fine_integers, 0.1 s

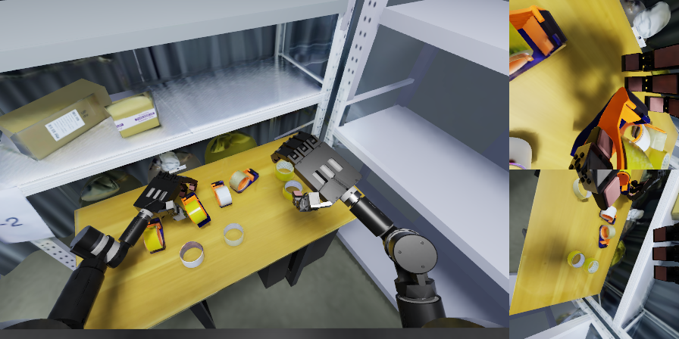R 568 -134 362, 11 89 -44, 99 -11 3, 95, tips -32 88 163, 16 189 211, 12 214 186, 12 233 155. L 657 259 114, 22 -93 -29, -90 -31 31, 55, tips -36 -93 159, 4 -178 184, -30 -181 147, -34 -184 109. Base. Camera 113 -3 932, 67 -1 -75, 0 -100 1
56833,-13359,36177,-16299,-14896,-10422,9504,-3245,8806,16335,1576,18935,21050,1203,21417,18551,1196,23266,15481,65745,25890,11391,17501,-9574,9936,5454,-3550,-9277,15881,444,-17766,18378,-3023,-18062,14696,-3392,-18446,10894,0,0,0

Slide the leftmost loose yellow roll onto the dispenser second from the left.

56831,-13365,36179,-16292,-14899,-10424,9515,-3240,8834,16276,1564,18932,21049,1224,21431,18562,1161,23247,15468,65689,26254,11220,17584,-9588,9942,5274,-3564,-9285,15848,492,-17820,18418,-3017,-18051,14687,-3406,-18417,10874,0,0,17
